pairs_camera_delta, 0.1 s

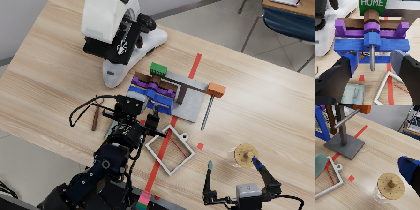R 184 141 577, -7 -83 56, 99 -14 -8, 99. L -29 -7 623, 33 -61 72, 93 33 -15, 43. Camera 820, 0 -26 -96

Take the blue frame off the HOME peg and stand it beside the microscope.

R: grip=-1 | L: position x=-1 y=-1 z=+1 rotation rx=+0.4 ry=-0.5 rz=-0.4 grip=+1
